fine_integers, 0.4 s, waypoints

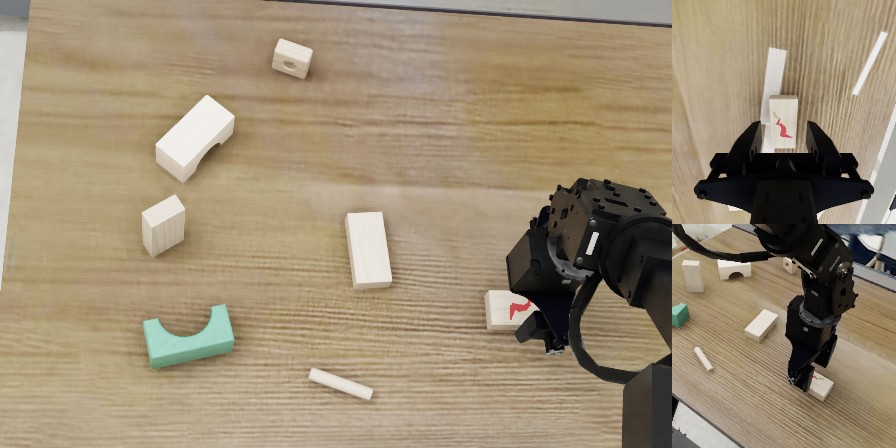R 238 -57 33, -1 0 -100, -100 2 1, 44. Camera -8 212 738, 39 -16 -90, -6 -99 15
23818,-5736,3334,21991,-22404,-121,4439

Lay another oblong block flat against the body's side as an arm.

23838,-5836,1632,21803,-22586,-123,4442
